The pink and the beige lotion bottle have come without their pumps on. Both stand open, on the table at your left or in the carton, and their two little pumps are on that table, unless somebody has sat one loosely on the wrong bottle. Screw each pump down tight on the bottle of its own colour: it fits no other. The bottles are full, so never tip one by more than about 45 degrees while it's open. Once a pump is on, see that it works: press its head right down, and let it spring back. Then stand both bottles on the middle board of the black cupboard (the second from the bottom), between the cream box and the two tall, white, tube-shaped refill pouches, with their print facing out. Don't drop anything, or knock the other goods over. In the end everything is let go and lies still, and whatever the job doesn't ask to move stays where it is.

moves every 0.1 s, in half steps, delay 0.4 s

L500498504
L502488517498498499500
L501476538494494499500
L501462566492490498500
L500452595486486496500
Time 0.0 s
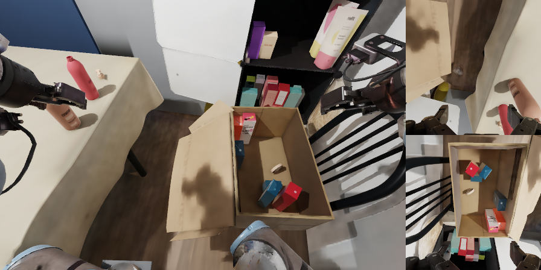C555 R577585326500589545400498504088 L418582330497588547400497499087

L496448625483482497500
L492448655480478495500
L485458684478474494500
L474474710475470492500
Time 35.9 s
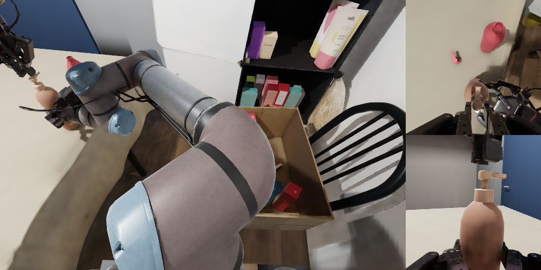C555 R372614362409518538539501592056 L375584362498600496600502510013

R501492503
R501498503
hold
hold
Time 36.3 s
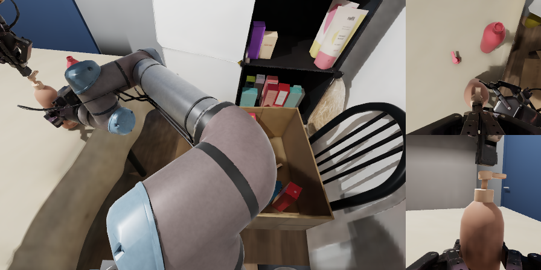C555 R372613361409518538539501592056 L375584362498600496600502510001

hold
L500504500
L500508500
L500512500
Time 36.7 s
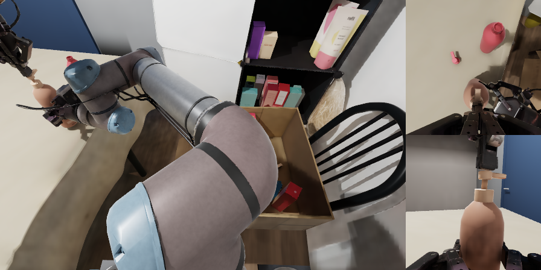C555 R372612362409517538539500592056 L375584363498600496600502509001

L500512500
L500512500
L499512497
L499512497
L499510497
L499510497
L501508498
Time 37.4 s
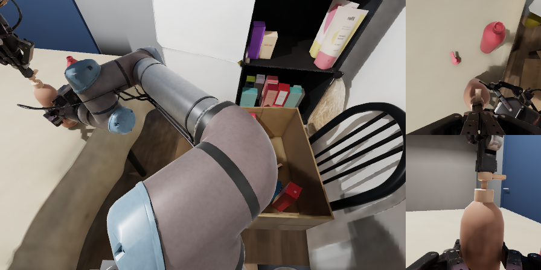C555 R372612362409517538539500592056 L375586363498600496600502509001

L501508498
L501508498
L501508498
L500508500
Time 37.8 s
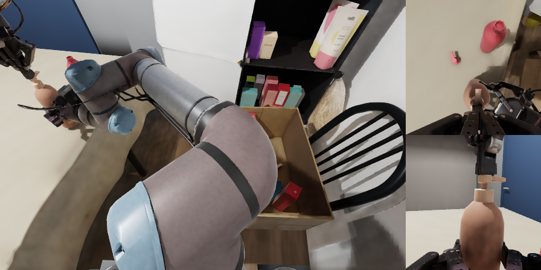C555 R372613362409517538539500592056 L375587363498600497600502509001

L500508500
L500508500
L500508500
L499508497
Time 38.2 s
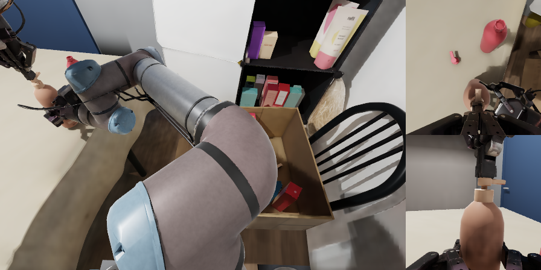C555 R372613362409517538539500592056 L375588363498600497600502510001

L499508497
L499508497
L499506497
R498496499 L499506497
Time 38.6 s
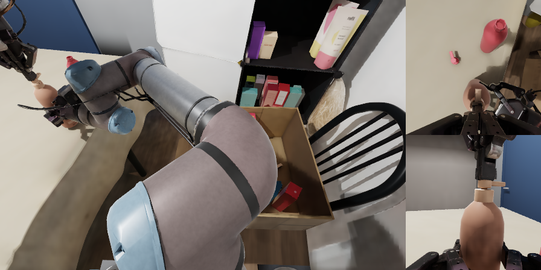C555 R372613362409517538539500592056 L375588363498600497600502510001

R498496499 L499506497
R498496499 L501506498
R498496499 L500506500
R500496500 L500504500
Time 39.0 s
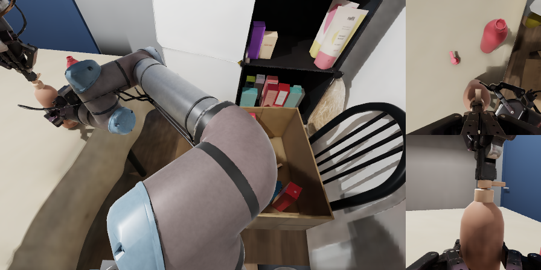C555 R372613362409517538539501592056 L375589363498600497600502510001

R500496500 L500504500
R500496500 L500504500
R500496500 L500504500
R500496500 L500504500
R500496500 L500504500
R500496500 L500492500
R500496500 L498480499
L499470497
L500468500
R500504500 L500462500500500500540
R502506501 L500458500500500500540
R501506503 L500454500500500500540
R502506501 L500452500500500500540
R501506503 L498458499500500500536
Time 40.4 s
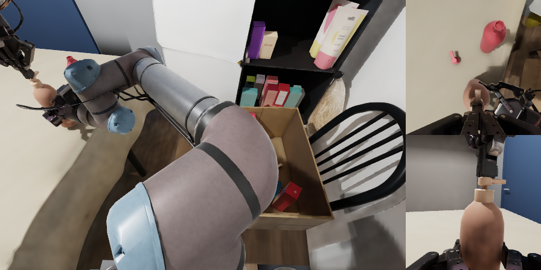C555 R371612362409517538539500592056 L375586363498600497600502510001

R501506503 L498470499500500500520
R499506502 L498482499500500500512
R500504500 L498490499500500500512
L500496500
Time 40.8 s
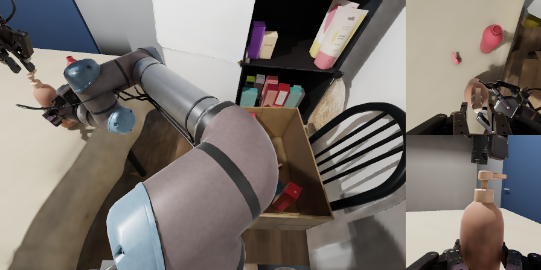C555 R372612362409517538539500592056 L375580363498600497600502510041

hold
hold
hold
R512498514500502500490
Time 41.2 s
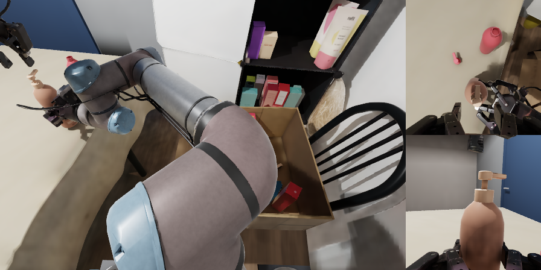C555 R372612362409517538539500592056 L375578363498600497600502509053

R549498554500510500490
R610494616500522500490
R687490682500538500490
R667488661500534500490
R735488703500544500490
R684490652500534500490
R763488692500548500490
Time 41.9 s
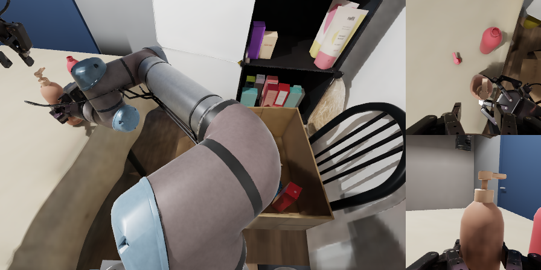C555 R377613368411517542543500591056 L375578363498600497600502509053

R710490644500538500490
R801488682500552500490
R740490636500540500490
R683492599500530500490
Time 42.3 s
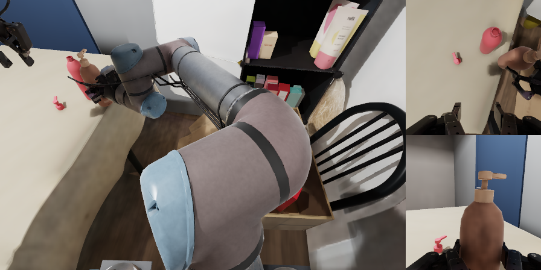C555 R401612390419518556557501582056 L375578363498600497600502509053

R766492619500544500490
R712494590500534500490
R832492619500554500490
R768494588500544500490
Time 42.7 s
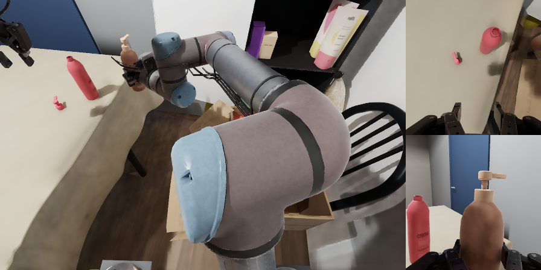C555 R431611410431518570571501570056 L375578363498600497600502509053

R706494563503534499490
R789494565503546499490
R728494546503536499490
R841494547500554500490
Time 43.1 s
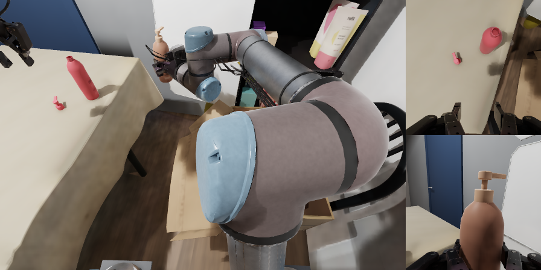C555 R460611423443518580582501558056 L375578363498600497600502509053

R772494530500542500490
R707496519500532500490
R773496505500542500490
R712498499500534500490
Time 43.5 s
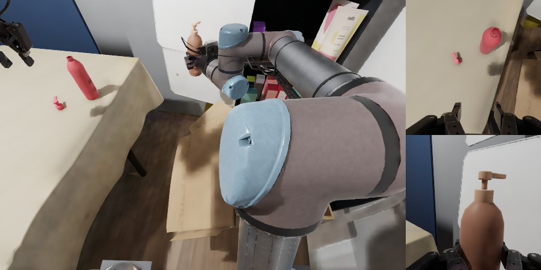C555 R491610431458517589590500543056 L375578363498600497600502509053

R802498483500548500490
R739498480500538500490
R795498460500548500490
R723498464500536500490
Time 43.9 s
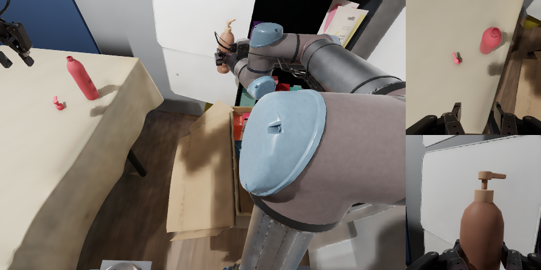C555 R523610434474518595596500527056 L375578363498600497600502509053

R756500444500544500490
R758500432500544500490
R706500442500536500490
R687500438502534501490
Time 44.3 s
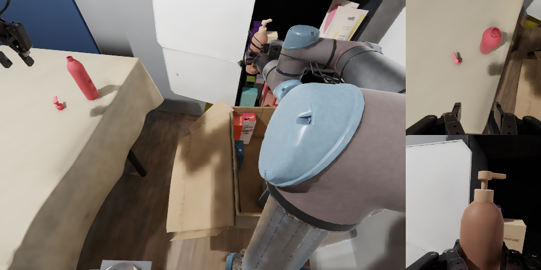C555 R559610432493518598600500507056 L375578363498600497600502509053

R641500450502526501490
R596498463502518501490
R560498477500510500490
R531498486
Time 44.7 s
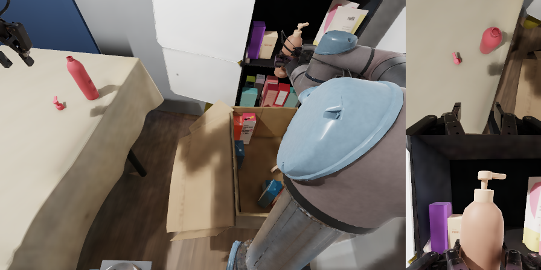C555 R584611426508518598600500492056 L375578363498600497600502509053

R516498493
R506498497
hold
hold
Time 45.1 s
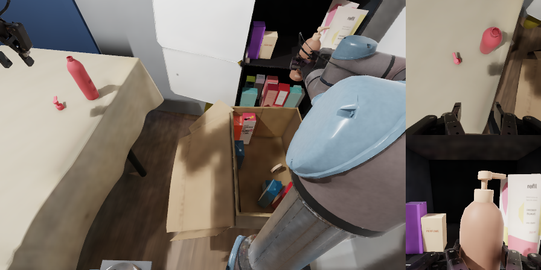C555 R598611421516518597599501483056 L375578363498600497600502509053

hold
hold
R503496511
R513494540
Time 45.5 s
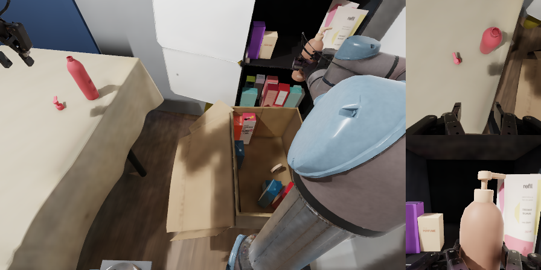C555 R599611420517518597599500483056 L375578363498600497600502509053

R528492582
R543496625
R552500660
R555508679
R552516677
R543522660
R532522623
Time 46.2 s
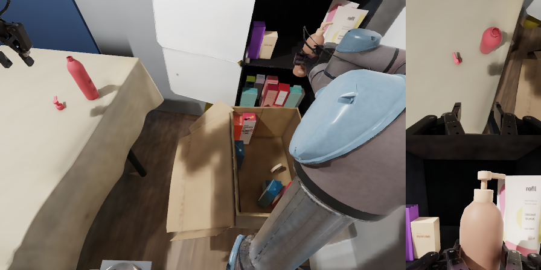C555 R603609431516518597599500483056 L375578363498600497600502509053

R519518583
R511514548
R504510525
R502508513
